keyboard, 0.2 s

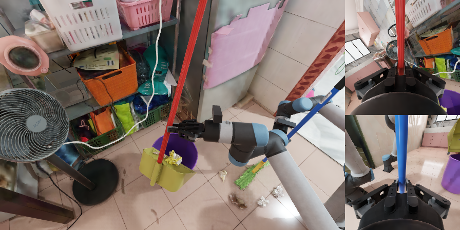R 584 868 438, -38 37 -85, -91 0 41, 19. L -4 479 325, -99 7 15, 17 48 86, 19. Camera 1205, -1 78 63, 100 1 0

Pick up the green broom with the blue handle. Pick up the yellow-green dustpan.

R> x18 L> d7 r1 w11 k2 j1 x19
